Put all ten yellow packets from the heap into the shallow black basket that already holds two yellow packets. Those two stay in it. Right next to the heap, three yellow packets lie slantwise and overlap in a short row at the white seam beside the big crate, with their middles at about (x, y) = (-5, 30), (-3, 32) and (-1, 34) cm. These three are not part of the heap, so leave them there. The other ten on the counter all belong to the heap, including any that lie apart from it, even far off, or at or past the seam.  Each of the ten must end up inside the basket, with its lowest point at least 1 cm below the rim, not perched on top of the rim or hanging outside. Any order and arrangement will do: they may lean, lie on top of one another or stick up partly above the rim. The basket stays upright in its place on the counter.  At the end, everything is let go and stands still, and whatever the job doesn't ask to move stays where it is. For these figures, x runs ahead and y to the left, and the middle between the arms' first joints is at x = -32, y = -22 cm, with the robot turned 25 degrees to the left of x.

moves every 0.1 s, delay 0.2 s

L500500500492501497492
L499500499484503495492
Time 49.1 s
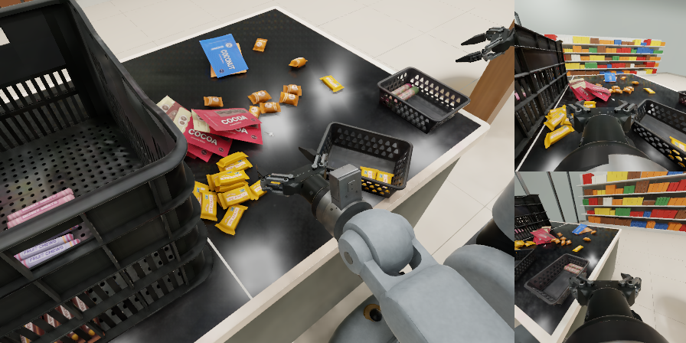C549 R641629476427557538548503588102e727595365 L512629379455529585588499547102e581602232

L496488501484504496486
L496488501484503495490e398484497
L496488502484503495486e344447493
L500496498479506495490e334421510
L499499495476506495486e350409531
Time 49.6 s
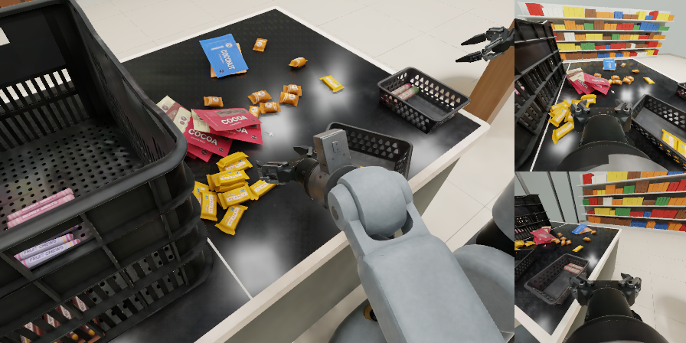C549 R641629476427557538548503588102e727595365 L511628379463553576590500544085e559600235

L495499491474505495491e374406545
L491498489473504496486e402410552
L485497488473503496490e425412554
L484496488474503496486e442408555
L482495487473502495491e453395558
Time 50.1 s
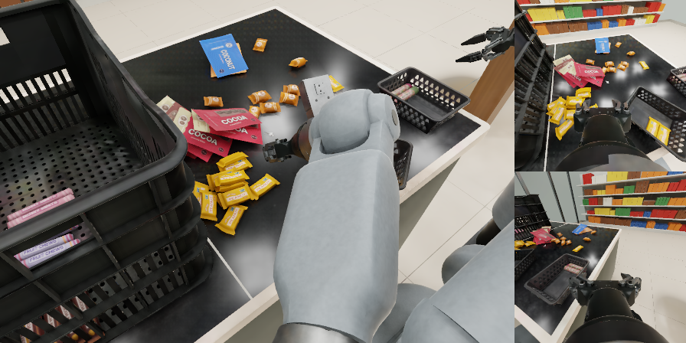C549 R641629476427557538548503588102e727595365 L515627381478577560594501534065e506571248

L478495484470501494487e461374566
L472493480466501494490e473344578
L464490477463500494494e494306597
L451486471459499496500e524275616
L431482467465494502500e537289596
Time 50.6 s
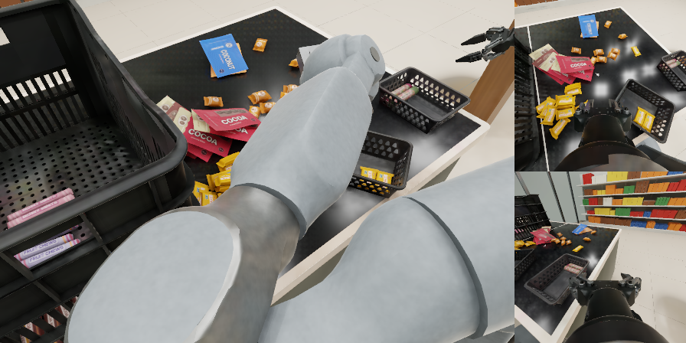C549 R641629476427557538548503588102e727595365 L527629385497591542598494519046e491543272

L406475464472488509500e548310569
L393470469480483513500e553341542
L402469478489483513500e551382522
L432475489496488510500e538429510
L474489496492498502500
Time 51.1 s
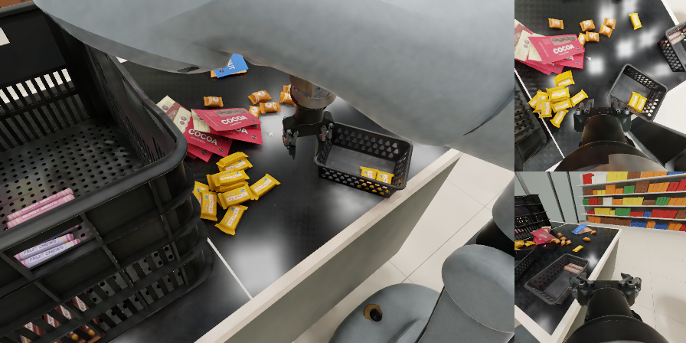C549 R641629476427557538548503588102e727595365 L522629378502599514598496517046e494504299

L499499497484503495500
L494498504491501498500e552462564
L486496503498499503500e522486521
L494499498
hold
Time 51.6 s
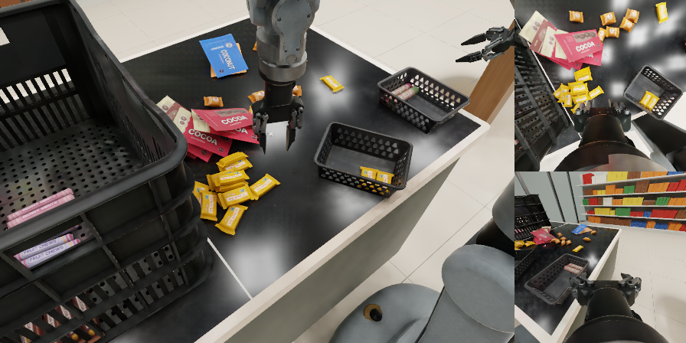C549 R641629476427557538548503588102e728595366 L511624376500600499598500521046e515479319

hold
R486498499497504496490 L498502501499506500500
R471496497493507493490 L498505501499511500500
R470490495496503496493 L500505501499508499500e509498514
R475499492496502493489e529437541 L501505501499508499500e514496517
R470502493494505493490e523430552 L495506500499511501500
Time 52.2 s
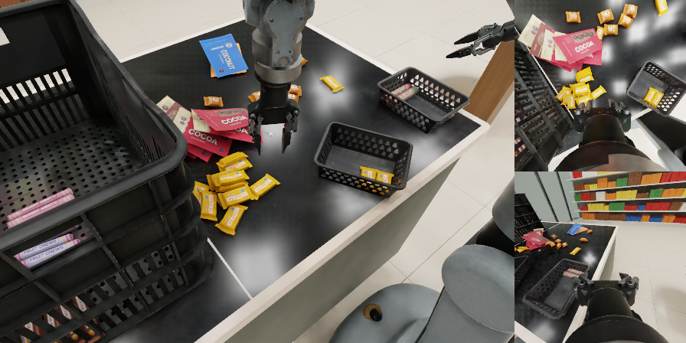C549 R633626477433563540555505584093e731586374 L511626376501600498599500511046e516479321

R463501490494503491493 L497507500499511500500
R476502491496501494500 L500505500499506500500e513497516
R476499495497501495490e493462541 L500504502499506500500e518495519
R470499497495505494490e484434561 L497505500499510500500
R464498496495504493493 L496506500499511500500
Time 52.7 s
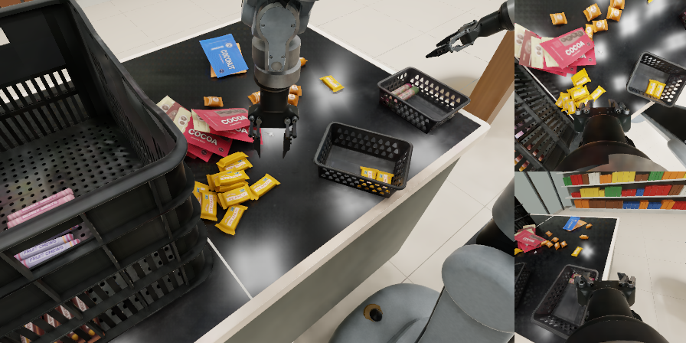C549 R620627474443572539562508578083e736565393 L510628376499600496600501496046e520479327

R481499498498502494500 L499505500499507500500e507501511
R468498497496503497489e475514530 L500505501499507499500e509500512
R462497498495505496490 L498506500499510500500
R459498499495506493493e457495549 L497507500499511500500
R469498500497504494500e465494538 L500504500499507500500
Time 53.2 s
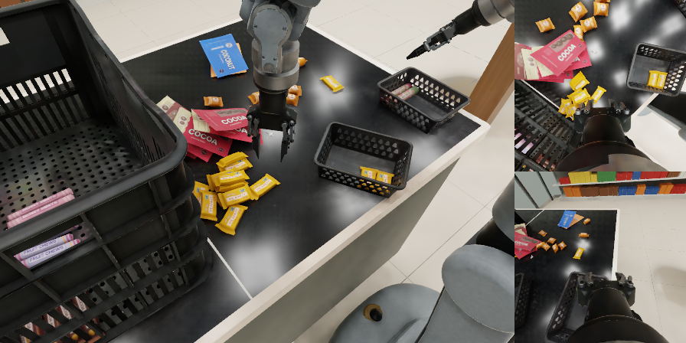C549 R608627472452580537569508572069e727557412 L509630376498600495598501479046e523479333

R466498500497504494490e460502536 L499504500499507500500
R464500501496505494490 L499506501499510500500
R461503498495505495493 L499508501499511499500
R474502500497503497500 L500505500499507499500
R475504500496503497490e467498519 L500504500499507500500
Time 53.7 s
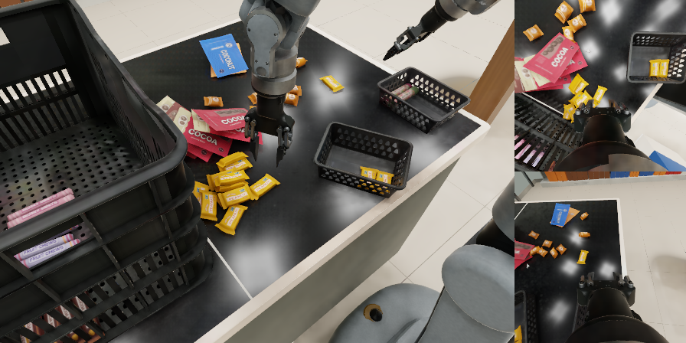C549 R592628471465587534576506564057e708560429 L507633375497600493593500462046e523481335

R472508500495506495490e457495522 L499506501499511500500
R463507499495506494493 L499507500498512499500e492508501
R476504500497503496500 L499505500499507500500e491507497
R477506501497504497500 L501505502500506500500
R475511501495506495500e459489513 L500505501499509500500
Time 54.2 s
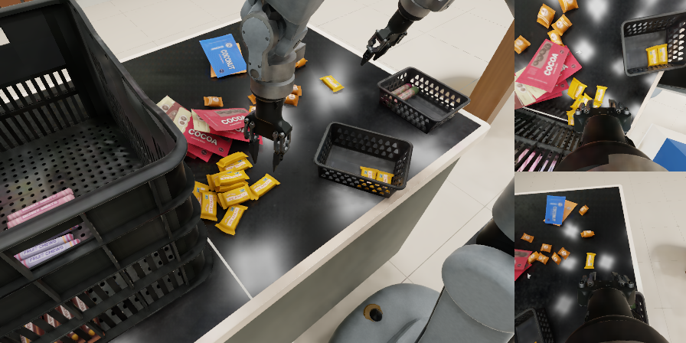C549 R577631469474592529582505558047e686562439 L506636375496600492585499447046e522483337

R470511498495505495500e455484513 L501506499498510499500
R478506504498504496500 L500505500499508499500e492507498
R483507503498503497500 L499504500499506500500e489507495
R487507501498503497500e477487505 L501504500499505499500
R489506501499502498500e481482505 L502503501500504499500
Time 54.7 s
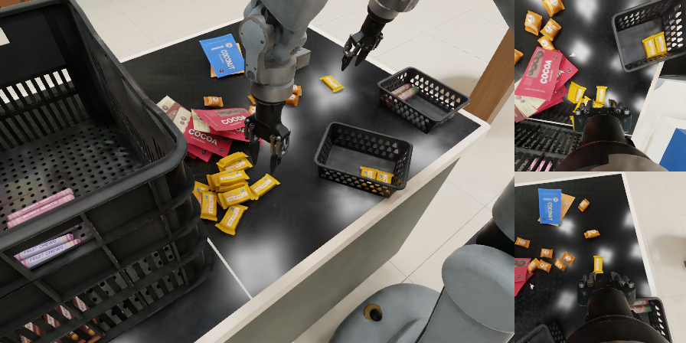C549 R565636469483596524586503551047e669559443 L506638375494599491576498435046e520485337

R492503503500501498500 L501502501500503500500
R494503501 L500502500500503500500
R493503501499501499500 L501503500500503499500e493504497
R494503501499502499500e488488502 L501503499499503499500e492505496
R494503501e488485502 L502502499499503500500
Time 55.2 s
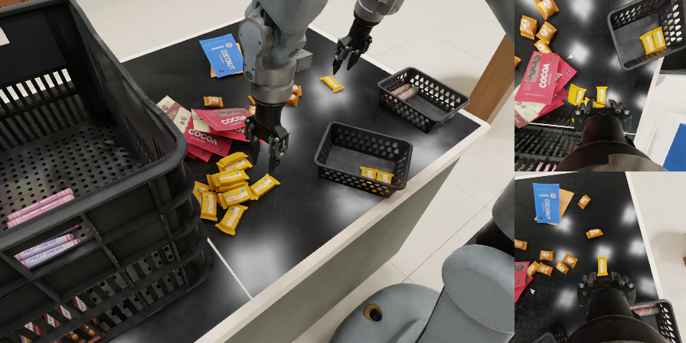C549 R560639469487597522588501548047e660555445 L505639376494599491571498430046e519486337

R495501502500501499500 L501501501
R498501501
hold
hold
hold
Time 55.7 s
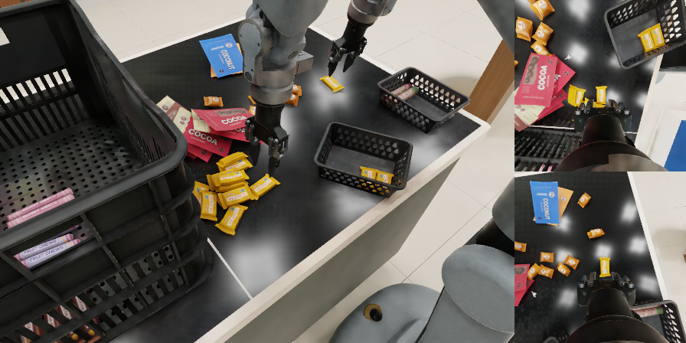C549 R558640468488597520589501546047e656552445 L505639375494599490569497428046e517487336

R500502502
R500505503
R500507502
R500509501500499499500
R500510501e497496500
R500509502e498495501
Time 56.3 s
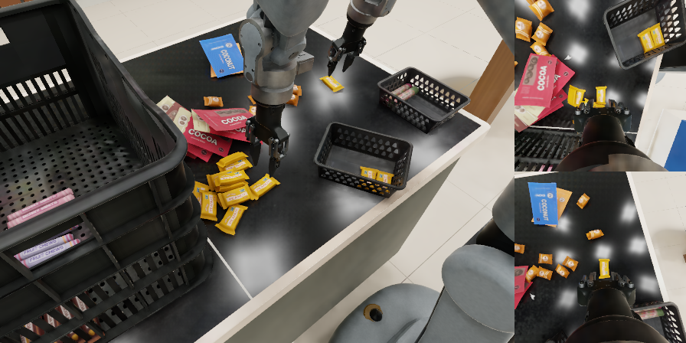C549 R558642470488597521589501546047e656552445 L506639375494599490569497428046e517488336

R501506504
R500506503
R500505501500499500500
R500507500
R500509501
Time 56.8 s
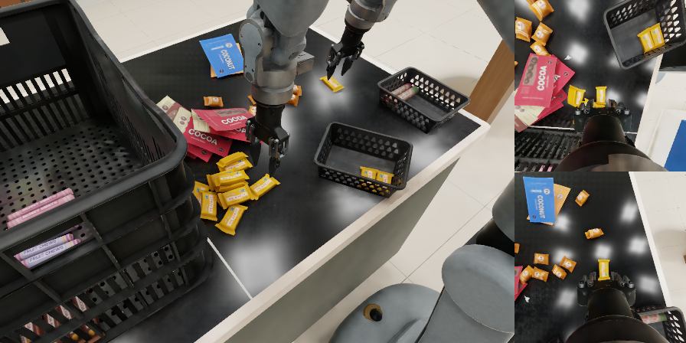C549 R558645471488597521588500547047e655552445 L506639375494599490569497428046e517488336

R500510501
R500509501500499500500
R500509501
R501509500
R501507500e497496500
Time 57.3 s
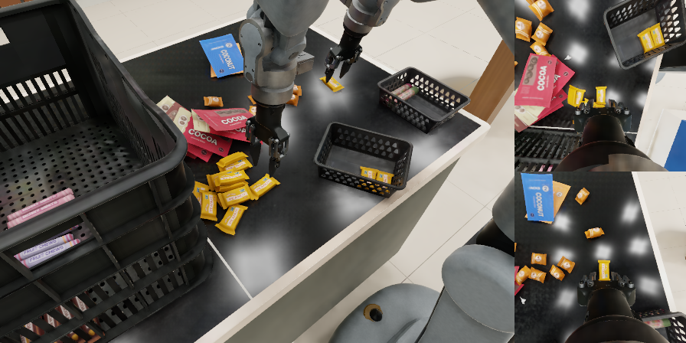C549 R558648472488597521588501548047e654553445 L506639375494599490569497428046e517488336

R500506500e496495501
R499505502
R498505502
R499506501
R500507500
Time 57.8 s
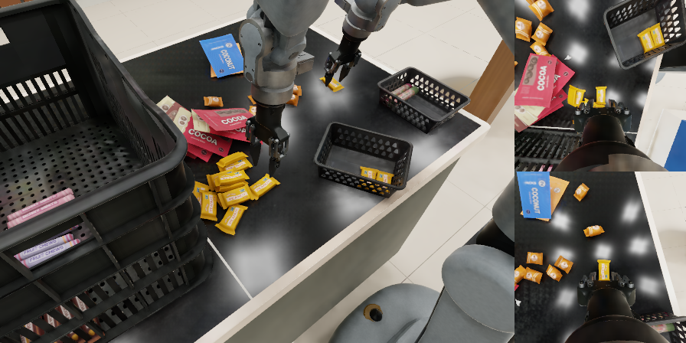C549 R557651472488597520588501548047e653552445 L506639375494599490569497428046e517488336

R501508499
R501507499
R501507499
R500508499e497497500
R500500500
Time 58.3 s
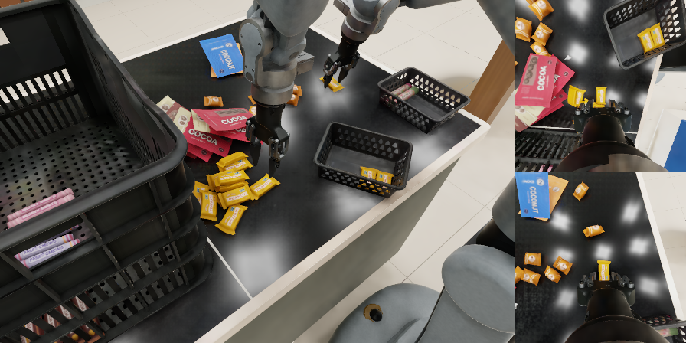C549 R557653473488597521588501548047e652553444 L506639375494599490569497428046e517488336

R500500500500500500500
hold
hold
hold
hold
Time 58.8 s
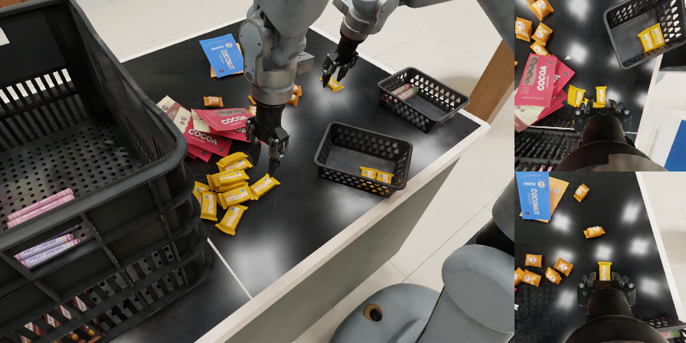C549 R556653473487597521588501548047e651552445 L506639375494599490569497428046e517488336

R500500499499499499470
R500499499499499499470
R500499499499500499480
R500498499500500500484
R500485497500500500484
R501472494500500500484
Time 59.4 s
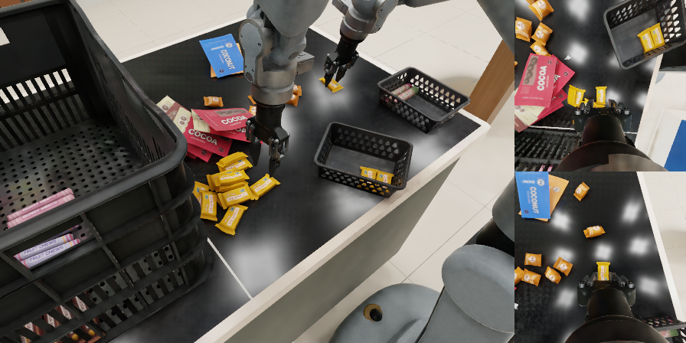C549 R557653473488597520587501548034e651551445 L506639375494599490569497428046e517488336

R500455494
R500447491
R498464495
R497486499
hold
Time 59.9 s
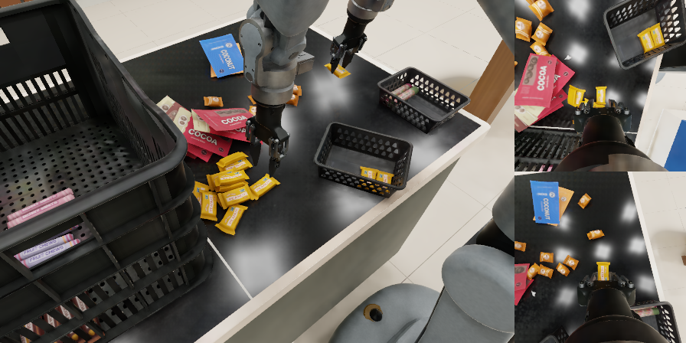C549 R558637470489597520588500548034e655545446 L506639375494599490569497428046e517488336

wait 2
R499494487500496500490
R498487473499491500490
R497489479500493500490
R497488480500495500490
R497486472500494500490
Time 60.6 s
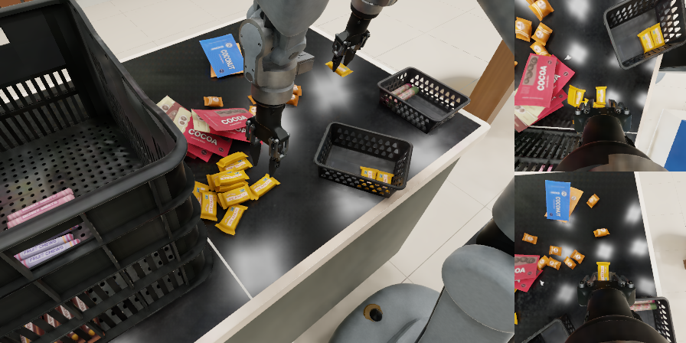C549 R558633463487597519584501554034e656542446 L506639375494599490569497428046e517488336

R495483467500493500490
R495484467500493500490
R495485467500492501490
R495486465500492501490
R496488465500493500490
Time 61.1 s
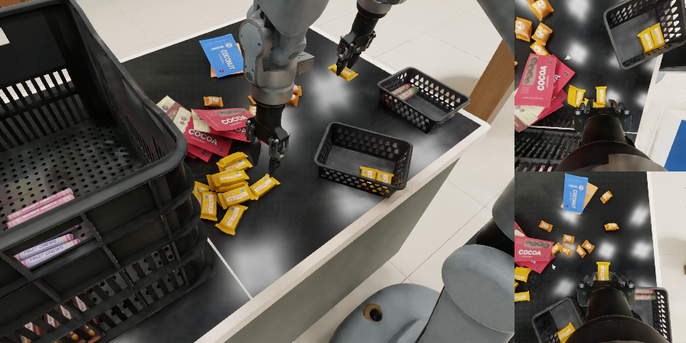C549 R557626447486598517577500564034e656538446 L506639375494599490569497428046e517488336

R496489464500493500490e492485499
R495489464500492500490e491484499
R497491465501492500490
R497495464500493500490
R497496463500493500490
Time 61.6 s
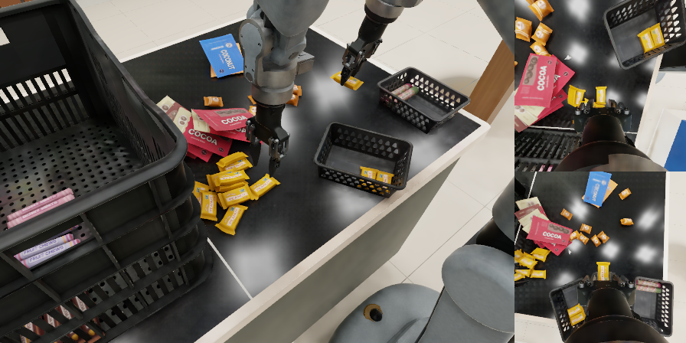C549 R556622431484598515569500572034e654534446 L506639375494599490569497428046e517488336

R496499464500493500490
R496502463500492500490e484493498
R497504464500492500490e484493497
R498511467500492500490
R497518469500493500490
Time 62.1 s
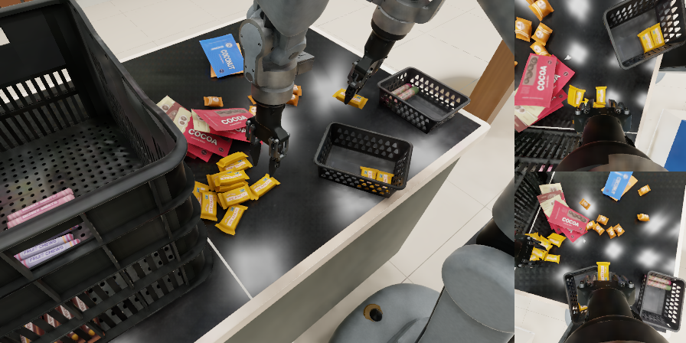C549 R555622413483598513560500580034e648533445 L506639375494599490569497428046e517488336

R499522470499493499490
R500526474499492499490
R499531481500493500490
R501533482499493499490
R501535486499492499490
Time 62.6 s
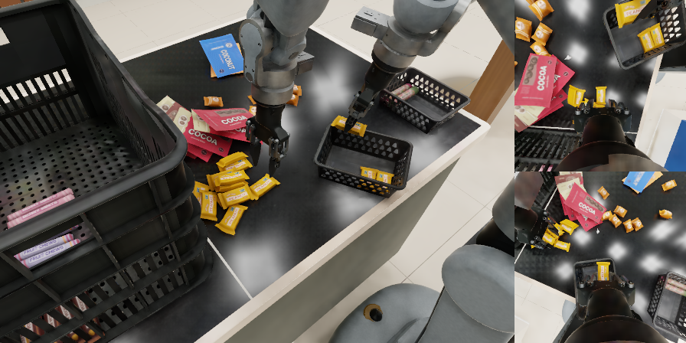C549 R554631400481598510550500587034e640537444 L506639375494599490569497428046e517488336

R500536492500491499490
R502525495499495499490
R501519497
R499519500
R501515500500500499514
